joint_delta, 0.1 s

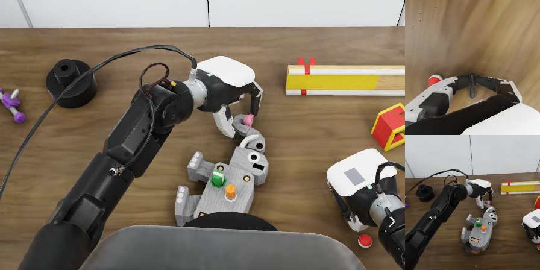R joints -8 -28 22 -32 -72 7 61, 360 -199 6, -2 0 -100, 93 35 -2, 7, tips -5 130 177, -4 155 174, -14 122 115, -33 124 111, -52 127 109. L joints -40 4 -25 34 45 -6 -36, 535 -32 30, -22 -31 -92, 78 -62 2, 44, tips 10 110 183, 8 173 178, 17 123 114, 36 124 110, 55 127 108. Camera -5 -6 864, 52 5 -85, 0 -100 -6

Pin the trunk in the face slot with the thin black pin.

R500500500500500500500493i500500500 L509503500483500506492483t500500500i500500500m500500500r500500500
